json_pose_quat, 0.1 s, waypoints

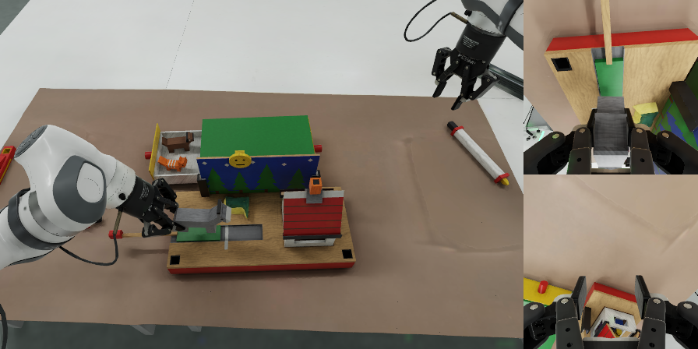R 595 -412 297, -14 7 -99, -86 -51 8, 51. L 348 192 131, 6 -50 -86, 100 3 5, 33. Camera -2 -10 827, 57 2 -82, 4 -100 0
{"right": {"position": [0.595, -0.412, 0.297], "rotation": [0.003, 0.865, -0.495, -0.081], "gripper": 0.051}, "left": {"position": [0.348, 0.192, 0.131], "rotation": [0.204, 0.679, 0.686, -0.162], "gripper": 0.033}}

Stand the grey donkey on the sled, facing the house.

{"right": {"position": [0.609, -0.457, 0.278], "rotation": [0.002, 0.899, -0.437, -0.037]}, "left": {"position": [0.351, 0.196, 0.099], "rotation": [0.193, 0.664, 0.701, -0.175], "gripper": 0.000}}
